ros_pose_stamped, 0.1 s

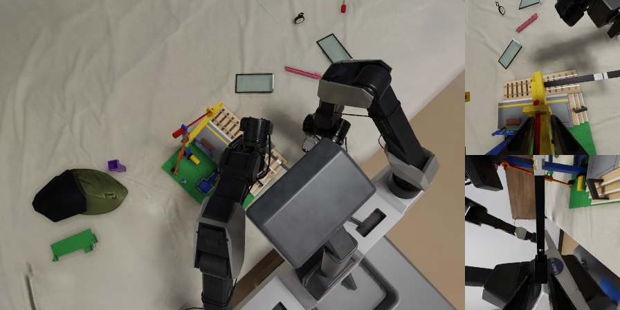R 144 -130 159, -36 92 -13, 1 -13 -99, 14. L 319 -55 171, 22 -19 -96, -97 2 -22, 21. Camera 207 104 1060, 15 -14 -98, -67 -74 0
right_pose: {position: {x: 0.1438, y: -0.1301, z: 0.1589}, orientation: {x: -0.739, y: -0.126, z: 0.133, w: 0.648}}
right_gripper: {position: 0.0137}
left_pose: {position: {x: 0.3186, y: -0.0546, z: 0.1711}, orientation: {x: -0.683, y: 0.715, z: -0.147, w: 0.011}}
left_gripper: {position: 0.0206}

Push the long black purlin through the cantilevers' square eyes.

right_pose: {position: {x: 0.1482, y: -0.1301, z: 0.1594}, orientation: {x: -0.740, y: -0.126, z: 0.134, w: 0.647}}
right_gripper: {position: 0.0000}
left_pose: {position: {x: 0.3185, y: -0.0546, z: 0.1711}, orientation: {x: -0.683, y: 0.715, z: -0.147, w: 0.011}}
left_gripper: {position: 0.0198}
